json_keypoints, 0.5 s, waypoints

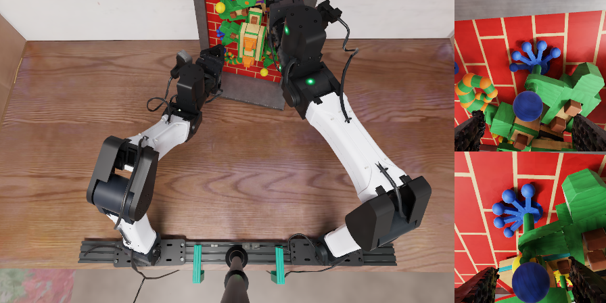R 514 -84 417, 99 11 -5, -4 -9 -100, 51. L 522 49 212, 91 -37 -16, 12 -14 98, 61. Camera 0 21 873, 34 1 -94, 0 -100 -1
{"right": {"points": [395.3, -96.7, 423.0, 515.8, -80.7, 452.5, 513.1, -86.9, 381.9]}, "left": {"points": [412.5, 94.0, 231.3, 527.0, 43.9, 251.3, 517.4, 54.9, 172.1]}}

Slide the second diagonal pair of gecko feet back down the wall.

{"right": {"points": [395.3, -95.9, 422.5, 515.7, -80.2, 452.1, 513.3, -86.2, 382.6]}, "left": {"points": [419.5, 91.6, 227.4, 533.4, 42.2, 242.4, 525.0, 51.9, 173.2]}}
